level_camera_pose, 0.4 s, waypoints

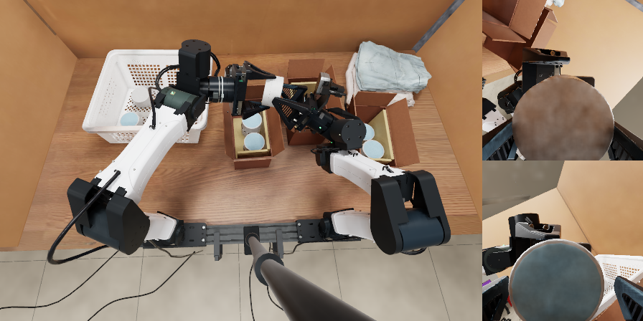R 93 464 339, -85 -33 40, 20 51 84, 90. L 64 453 337, 98 18 8, 12 -86 50, 72. Camera 790, 0 94 34, 100 0 0
R523616335415467540520551584090 L516613334598518508512414550072

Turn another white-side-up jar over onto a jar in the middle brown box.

R523616334415467540519551584031 L516614335598518509512414550032
